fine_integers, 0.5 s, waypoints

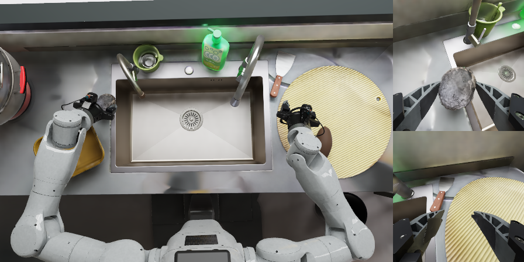R 469 -359 270, 69 -19 -70, -28 -96 -2, 61. L 500 360 251, 47 -18 -86, -35 -94 0, 64. Camera 303 -2 1316, 8 1 -100, -2 -100 -1
46911,-35896,26985,27821,-4174,11788,6125,50024,35960,25071,28971,-5194,7834,6411

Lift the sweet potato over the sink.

33703,-44044,28267,28323,-2529,11454,7400,54695,44120,22300,29472,-3769,7845,2363
